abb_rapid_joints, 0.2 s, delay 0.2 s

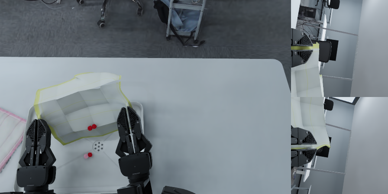R joints -13 -24 68 -105 5 -3 -61, 416 40 205, 93 20 30, 14 -97 20, 10. L joints 34 19 -6 -111 17 -33 13, 394 283 169, 97 8 21, 5 -99 14, 9. Camera 152 -3 784, 47 0 -88, 0 -100 0
T_ROB_R: MoveAbsJ [-12.8,-24.1,68.4,-105.3,4.6,-3.1,-60.7], vmax, fine, tool0;
T_ROB_R: g_MoveTo 10.0;
T_ROB_L: MoveAbsJ [33.9,19.1,-6.1,-110.7,17.3,-33.2,13.0], vmax, fine, tool0;
T_ROB_L: g_MoveTo 8.9;

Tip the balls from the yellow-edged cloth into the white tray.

T_ROB_R: MoveAbsJ [-12.1,-24.0,67.6,-105.9,5.0,-2.9,-60.2], vmax, fine, tool0;
T_ROB_R: g_MoveTo 0.0;
T_ROB_L: MoveAbsJ [33.7,20.8,-7.5,-110.6,17.1,-34.1,14.6], vmax, fine, tool0;
T_ROB_L: g_MoveTo 0.0;
